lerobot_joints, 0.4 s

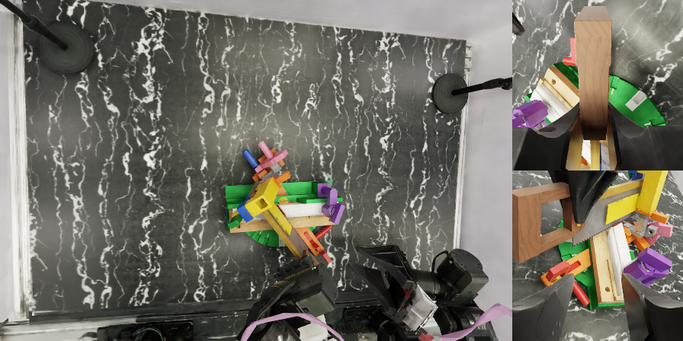R joints -5 64 30 -24 -80 -84, 226 -160 145, 17 97 -15, 89 -9 45, 49. L joints -51 96 71 -36 30 91, 213 -49 115, -14 -64 -76, -55 69 -48, 18. Camera 458 179 723, -6 -18 -98, 2 -98 18
{"right_j1.pos": -5.0, "right_j2.pos": 64.0, "right_j3.pos": 30.0, "right_j4.pos": -23.6, "right_j5.pos": -79.9, "right_j6.pos": -83.8, "right_grip.pos": 53, "left_j1.pos": -51.0, "left_j2.pos": 96.3, "left_j3.pos": 70.5, "left_j4.pos": -36.3, "left_j5.pos": 30.2, "left_j6.pos": 90.9, "left_grip.pos": 20}

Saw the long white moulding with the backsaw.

{"right_j1.pos": -5.0, "right_j2.pos": 64.0, "right_j3.pos": 30.0, "right_j4.pos": -23.6, "right_j5.pos": -79.9, "right_j6.pos": -83.8, "right_grip.pos": 53, "left_j1.pos": -44.4, "left_j2.pos": 97.7, "left_j3.pos": 70.8, "left_j4.pos": -38.5, "left_j5.pos": 32.8, "left_j6.pos": 99.1, "left_grip.pos": 0}
